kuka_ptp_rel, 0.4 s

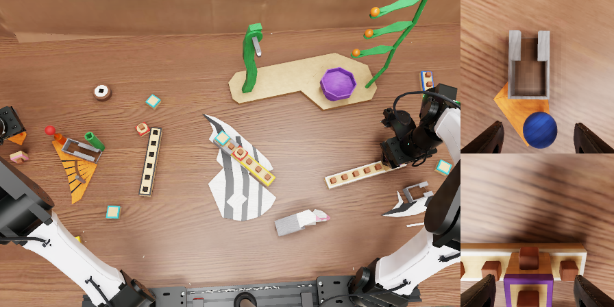R joints -23 110 73 -54 -1 -38, 313 -393 52, 2 -1 -100, 24 -97 1, 56. L joints 40 138 114 -38 6 12, 455 612 62, 42 21 -88, 44 -90 0, 51. Camera 44 46 888, 34 -2 -94, -6 -100 0

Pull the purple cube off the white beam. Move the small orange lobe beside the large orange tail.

R: PTP_REL {A1 0.04, A2 0.34, A3 -0.49, A4 0.83, A5 0.01, A6 0.05}
R: GRIP(55.8)
L: PTP_REL {A1 0.06, A2 0.57, A3 -1.49, A4 1.91, A5 0.03, A6 0.09}
L: GRIP(49.7)
